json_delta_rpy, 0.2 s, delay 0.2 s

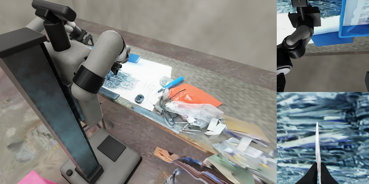R 431 192 47, 1 -1 -100, -2 100 -1, 4. L 276 249 362, 57 1 -82, 1 100 2, 89. Camera -274 -513 775, 60 41 -69, 57 -82 0

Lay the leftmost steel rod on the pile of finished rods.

{"right": {"position": {"x": 0.6, "y": 2.7, "z": -0.7}, "rotation": {"roll": 0.4, "pitch": -0.2, "yaw": -0.4}, "grip": 0.19}}
